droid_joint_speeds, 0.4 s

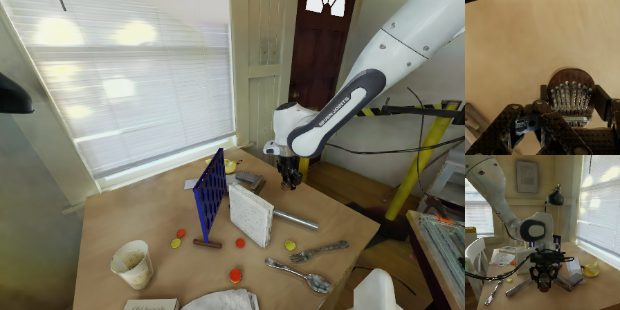R joints -11 26 -6 -119 -10 141 -55, 537 -185 68, -10 -11 -99, -74 68 0, 51. Camera 468 434 537, 42 -77 -47, -89 -45 -6

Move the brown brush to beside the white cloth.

[0.06, -0.06, 0.00, -0.08, 0.00, 0.00, 0.12, 0.87]
